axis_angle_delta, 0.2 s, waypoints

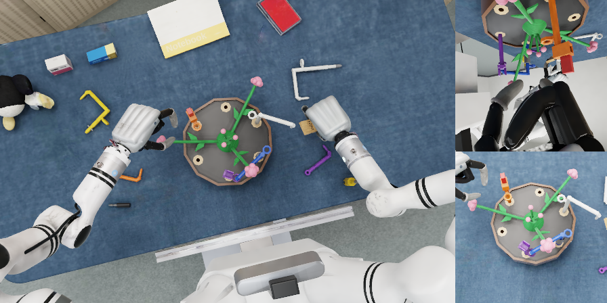R 332 -237 77, -7 22 -97, 95 31 0, 39, tips -23 97 121, -38 130 140, -30 83 79, -44 83 63, -60 81 54. L 379 136 206, -31 -79 -54, 90 -42 10, 23, tips 17 98 119, 42 120 139, 32 81 77, 43 81 61, 56 86 48. Camera 225 42 1008, 10 -2 -99, -24 -97 0

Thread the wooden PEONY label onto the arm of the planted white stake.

right position: -0.4 0.0 0.8; rotation: -0.19 -0.23 0.95 3.4; gripper: 0.0; thumb: 0.0 0.0 0.0; index: 0.0 0.0 0.0
left position: 0.0 0.0 0.0; gripper: 2.9; thumb: 0.0 0.0 -0.1; index: 0.0 0.0 0.0
